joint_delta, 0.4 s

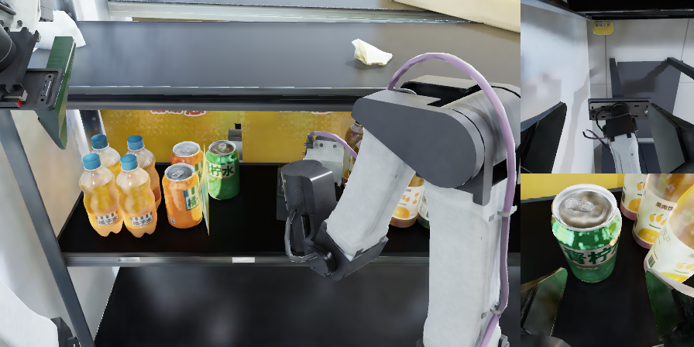R joints 35 105 27 61 47 10, 375 -112 66, 96 -22 -19, -22 -97 3, 85. L joints 16 71 99 -93 8 16, 190 272 308, 44 -2 -90, -2 -100 1, 87. Camera -246 -4 566, 81 0 -58, 0 -100 0

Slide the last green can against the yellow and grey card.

R475557552534450479501
